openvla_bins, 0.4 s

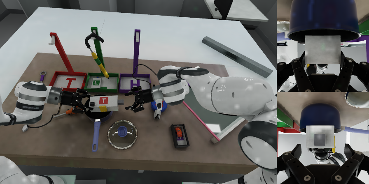R -76 55 820, -94 25 24, 7 82 -56, 88. L -258 64 823, 87 23 43, -6 -83 56, 73. Camera 851, 5 -57 -82

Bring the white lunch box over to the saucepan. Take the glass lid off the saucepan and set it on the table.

112 132 132 128 128 128 255 128 128 128 128 128 128 95
